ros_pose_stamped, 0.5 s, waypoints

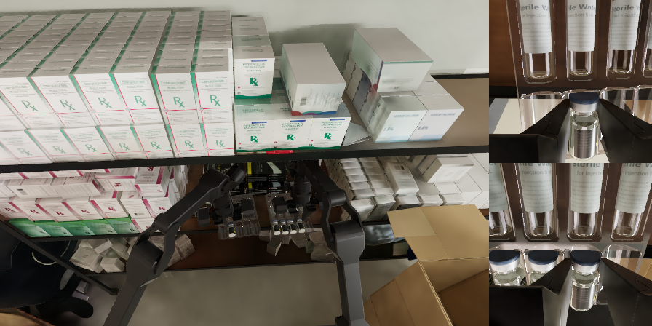R 386 -254 46, -28 -3 -96, 4 -100 2, 17. L 380 -9 45, -6 -15 -99, 9 -99 14, 16. Camera -44 -36 853, 66 -4 -75, -6 -100 0
right_pose: {position: {x: 0.3860, y: -0.2540, z: 0.0464}, orientation: {x: 0.989, y: 0.020, z: -0.143, w: 0.011}}
right_gripper: {position: 0.0167}
left_pose: {position: {x: 0.3799, y: -0.0089, z: 0.0453}, orientation: {x: 0.996, y: 0.045, z: -0.031, w: 0.072}}
left_gripper: {position: 0.0163}

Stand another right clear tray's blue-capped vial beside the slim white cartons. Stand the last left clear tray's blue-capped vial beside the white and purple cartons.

right_pose: {position: {x: 0.3847, y: -0.2564, z: 0.0738}, orientation: {x: 0.999, y: 0.006, z: -0.035, w: 0.017}}
right_gripper: {position: 0.0025}
left_pose: {position: {x: 0.3797, y: -0.0036, z: 0.0706}, orientation: {x: 0.996, y: 0.044, z: 0.041, w: 0.067}}
left_gripper: {position: 0.0085}
